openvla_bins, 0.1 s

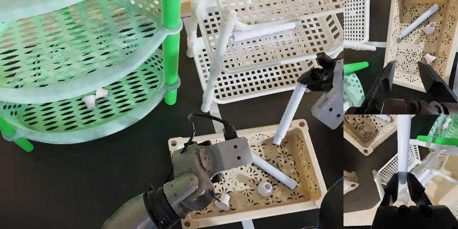R 257 -62 722, -44 3 90, -80 -47 -38, 16. L 88 98 766, 35 10 93, 25 95 -20, 45. Camera 848, 1 -39 -92

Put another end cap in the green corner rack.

131 124 124 128 128 137 0 139 133 128 124 136 129 141
